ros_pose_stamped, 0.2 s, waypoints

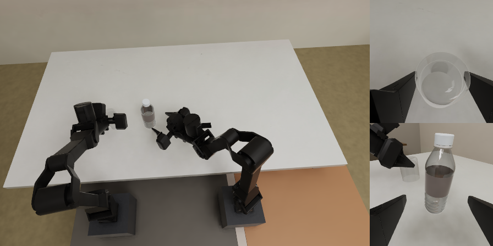R 323 45 103, 60 76 -24, 79 -62 0, 86. L 376 264 87, 77 -10 -63, -8 -99 6, 61. Camera -133 -32 856, 51 -2 -86, -7 -100 -1
right_pose: {position: {x: 0.3227, y: 0.0449, z: 0.1026}, orientation: {x: -0.708, y: -0.342, z: -0.555, w: 0.272}}
right_gripper: {position: 0.0860}
left_pose: {position: {x: 0.3760, y: 0.2636, z: 0.0866}, orientation: {x: 0.902, y: -0.025, z: 0.429, w: 0.043}}
left_gripper: {position: 0.0610}

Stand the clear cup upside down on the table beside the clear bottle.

right_pose: {position: {x: 0.3234, y: 0.0448, z: 0.1020}, orientation: {x: -0.710, y: -0.342, z: -0.554, w: 0.267}}
right_gripper: {position: 0.0857}
left_pose: {position: {x: 0.3867, y: 0.2709, z: 0.0722}, orientation: {x: 0.907, y: -0.050, z: 0.417, w: 0.022}}
left_gripper: {position: 0.0537}
